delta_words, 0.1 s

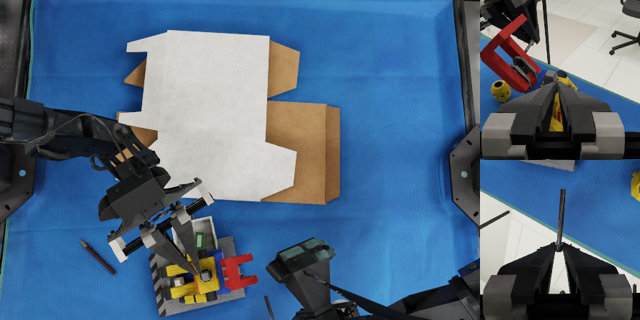R 74 648 -127, -36 92 -15, 86 39 33, 6. L -52 617 -23, 53 22 -82, -84 1 -54, 0. Camera 789, 2 98 20, 100 -2 0

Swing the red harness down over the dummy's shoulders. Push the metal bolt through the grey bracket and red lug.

R left 20 up 20 away 3 tipnear 1 tipleft 4 close 6
